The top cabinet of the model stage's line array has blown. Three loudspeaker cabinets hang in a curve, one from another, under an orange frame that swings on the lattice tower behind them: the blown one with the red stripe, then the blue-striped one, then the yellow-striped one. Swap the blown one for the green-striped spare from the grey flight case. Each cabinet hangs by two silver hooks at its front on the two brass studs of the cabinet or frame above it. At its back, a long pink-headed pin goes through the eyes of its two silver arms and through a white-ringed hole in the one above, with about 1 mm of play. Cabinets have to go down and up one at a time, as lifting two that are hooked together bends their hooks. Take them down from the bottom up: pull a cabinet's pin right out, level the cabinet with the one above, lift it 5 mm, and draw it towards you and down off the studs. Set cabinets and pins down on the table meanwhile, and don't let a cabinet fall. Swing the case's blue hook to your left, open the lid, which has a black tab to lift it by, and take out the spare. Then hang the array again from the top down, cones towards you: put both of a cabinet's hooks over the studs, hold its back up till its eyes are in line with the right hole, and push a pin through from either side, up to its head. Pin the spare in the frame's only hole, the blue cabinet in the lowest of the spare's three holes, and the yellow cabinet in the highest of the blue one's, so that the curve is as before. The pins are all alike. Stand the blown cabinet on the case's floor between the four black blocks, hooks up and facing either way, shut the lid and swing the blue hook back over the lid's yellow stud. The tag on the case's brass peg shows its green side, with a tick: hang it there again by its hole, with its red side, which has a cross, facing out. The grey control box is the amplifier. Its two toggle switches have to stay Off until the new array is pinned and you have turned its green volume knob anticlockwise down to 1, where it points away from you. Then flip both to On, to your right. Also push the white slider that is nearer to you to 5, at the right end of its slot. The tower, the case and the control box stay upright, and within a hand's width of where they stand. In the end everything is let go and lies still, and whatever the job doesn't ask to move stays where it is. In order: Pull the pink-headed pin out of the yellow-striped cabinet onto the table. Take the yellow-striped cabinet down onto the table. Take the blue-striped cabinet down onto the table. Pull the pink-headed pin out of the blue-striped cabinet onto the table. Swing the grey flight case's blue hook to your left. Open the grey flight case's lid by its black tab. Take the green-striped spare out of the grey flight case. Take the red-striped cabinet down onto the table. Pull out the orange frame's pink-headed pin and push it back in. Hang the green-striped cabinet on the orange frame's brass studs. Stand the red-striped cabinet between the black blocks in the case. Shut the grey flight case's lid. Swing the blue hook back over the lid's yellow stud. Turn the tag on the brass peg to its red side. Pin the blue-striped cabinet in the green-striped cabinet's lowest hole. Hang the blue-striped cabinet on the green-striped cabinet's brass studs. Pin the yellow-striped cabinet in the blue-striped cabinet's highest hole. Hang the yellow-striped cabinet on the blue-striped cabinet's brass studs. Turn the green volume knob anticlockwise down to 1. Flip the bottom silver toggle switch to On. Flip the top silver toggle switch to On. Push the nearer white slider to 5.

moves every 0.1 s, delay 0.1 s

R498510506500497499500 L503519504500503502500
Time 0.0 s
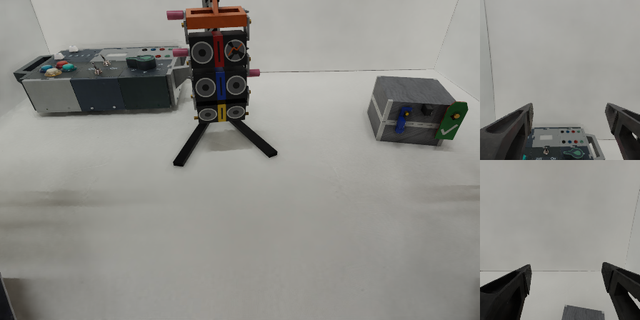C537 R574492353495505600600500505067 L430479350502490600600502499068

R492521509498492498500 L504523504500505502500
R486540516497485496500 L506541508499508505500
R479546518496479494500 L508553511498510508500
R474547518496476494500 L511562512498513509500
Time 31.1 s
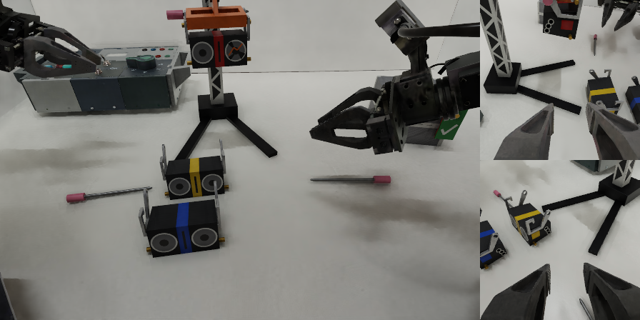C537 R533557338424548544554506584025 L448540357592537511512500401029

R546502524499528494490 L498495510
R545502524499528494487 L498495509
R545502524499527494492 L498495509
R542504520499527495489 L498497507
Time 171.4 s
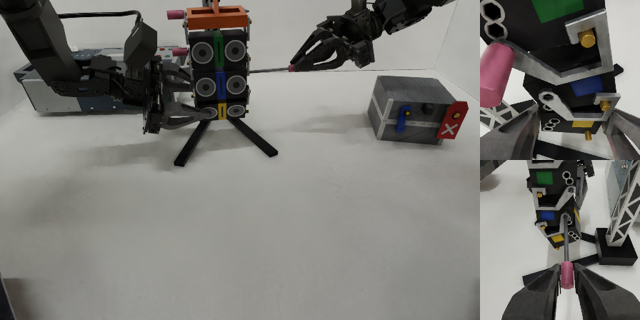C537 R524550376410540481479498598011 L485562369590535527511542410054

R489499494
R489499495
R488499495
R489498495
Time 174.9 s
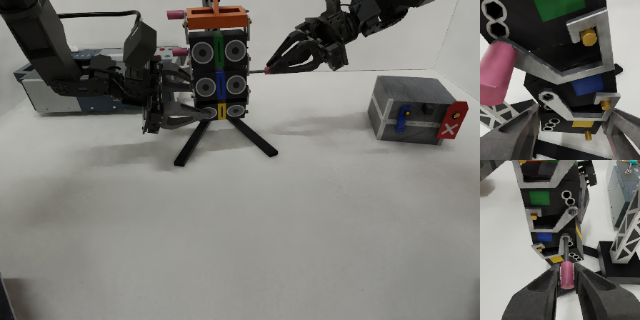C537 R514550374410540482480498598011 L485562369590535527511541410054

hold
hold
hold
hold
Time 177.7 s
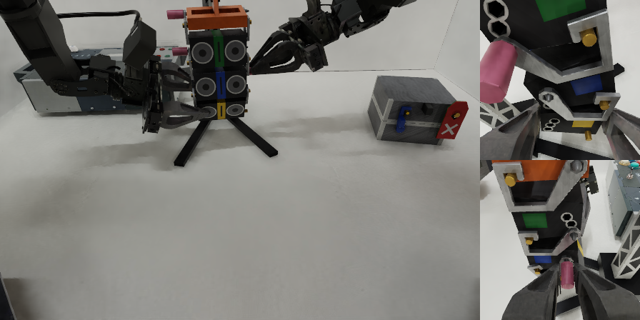C537 R506550373410540483480497598011 L485562369590535527511541410054

R495501498
R497500499
R498500499
hold
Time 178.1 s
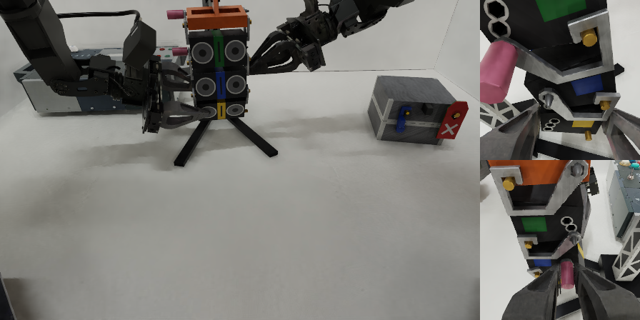C537 R505550373410540483480498598011 L485562369590535527511541410054

hold
R499500500500500501526
R499500500500500501526
R500501499500499500517
R502502500
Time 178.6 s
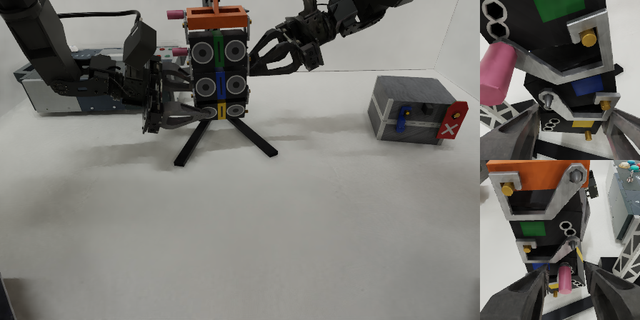C537 R505549373410539483480498598035 L485562369590535527511542410054

R502502500
R501502501
R501501501
R501500502
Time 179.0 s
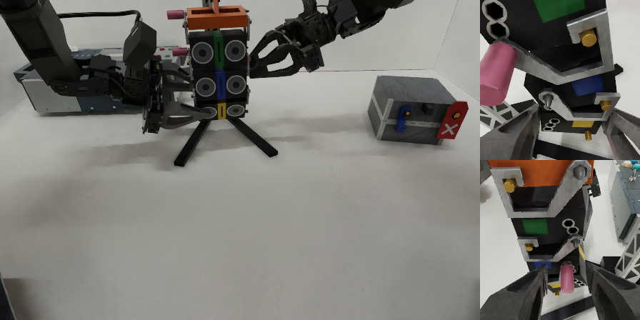C537 R505550372410540482480498598035 L485562369590535527511542410054

R501499502
R517498504 L499500501500499500514
R533497506500501500500 L500500501500499500514
R545492508 L500500500500500500512
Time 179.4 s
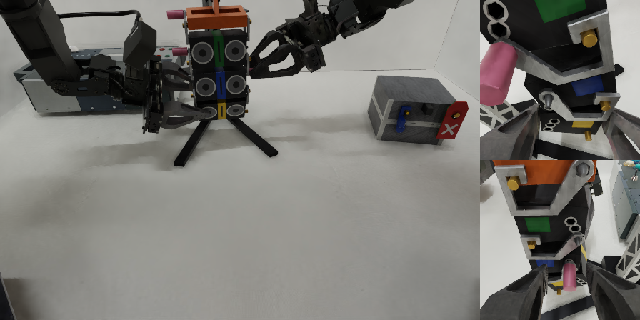C537 R508550373410540481479499598035 L485562369590535528512542410065

R550487507500503501500
R550479503500502502500 L484499497
R549475500500501503500 L468498497
R549475497499501503500 L450489500508489515500
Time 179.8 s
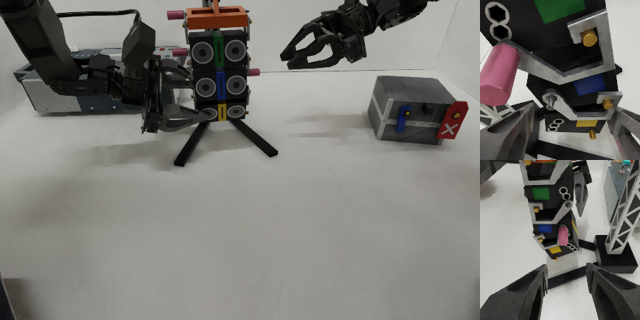C537 R525545376409538483481499598035 L482561368590535526509542410066

R549475496499501503500 L440482503516478529500
R532482497 L437473503520474538500
R516490498 L435469502519473539500
R503494498 L433467504515474537495
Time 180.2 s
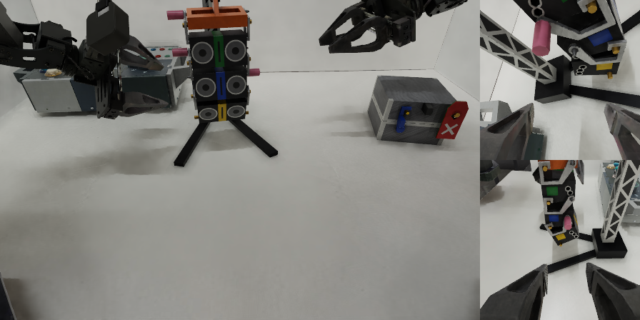C537 R538541375408535484483500598035 L461551371560555558508568427066

R500495499 L433468505511475534495
R500495499 L443476513503478531495
R500495500 L452483521498481528500
R499496499 L465492536491484526500
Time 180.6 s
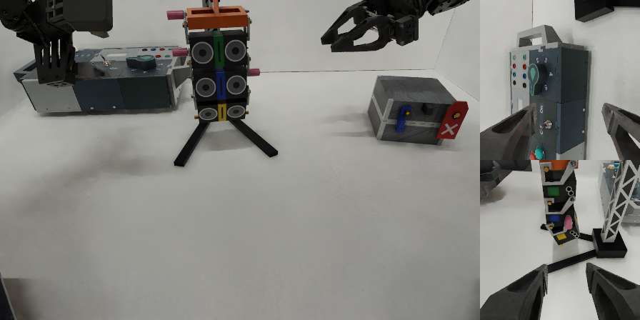C537 R538540375408535484482499598035 L439540375517565574495576435060

R499498499 L473497547487485523500
L483504553481487520500
L489508556478488519500
L499511550473490512500
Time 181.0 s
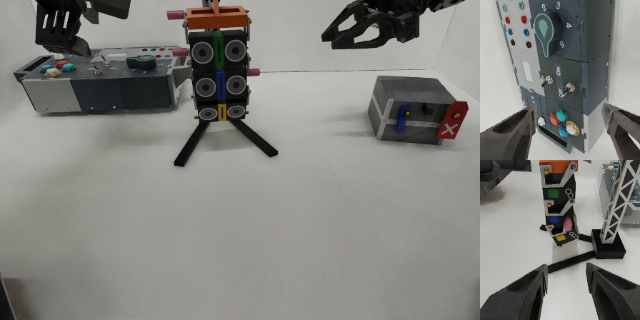C537 R538539376408536484483499598035 L430538392486578561486559421060

L508512544471492507500
L520513536469497500500
L528513531468502495500
L534513528468507489500
